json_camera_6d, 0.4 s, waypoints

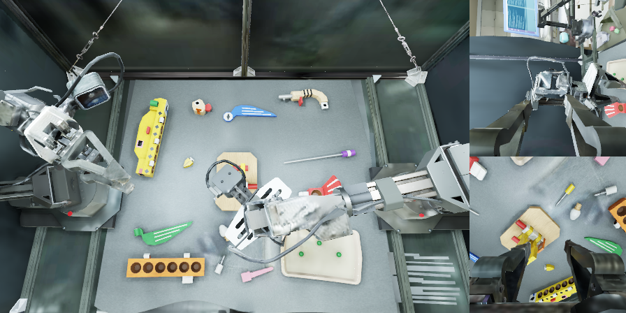R 38 128 618, -13 15 98, -70 69 -20, 43. L -157 36 387, 88 47 3, -19 30 93, 33. Camera 828, 0 -32 -95
{"right": {"position": [0.038, 0.128, 0.618], "rotation": [0.707, 0.707, -0.018, -0.696, 0.691, -0.196], "gripper": 0.043}, "left": {"position": [-0.157, 0.036, 0.387], "rotation": [-0.431, 0.830, -0.355, -0.188, 0.302, 0.935], "gripper": 0.033}}

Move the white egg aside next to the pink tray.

{"right": {"position": [0.038, 0.126, 0.610], "rotation": [0.702, 0.712, -0.005, -0.697, 0.686, -0.209], "gripper": 0.043}, "left": {"position": [-0.188, 0.046, 0.372], "rotation": [-0.517, 0.856, -0.036, -0.147, -0.047, 0.988], "gripper": 0.034}}
